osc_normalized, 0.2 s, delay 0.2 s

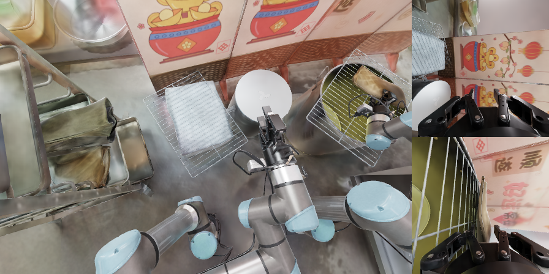R 588 -646 519, 77 -58 -27, 22 -17 96, 54. L 460 59 776, 98 5 -21, 21 4 98, 55. Camera 293 288 1302, 21 -8 -97, -11 -99 6

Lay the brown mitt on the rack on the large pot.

[-0.030, 0.023, 0.003, 0.000, 0.000, 0.000, -0.25, 0.018, 0.009, 0.016, 0.001, -0.007, 0.016, -0.24]
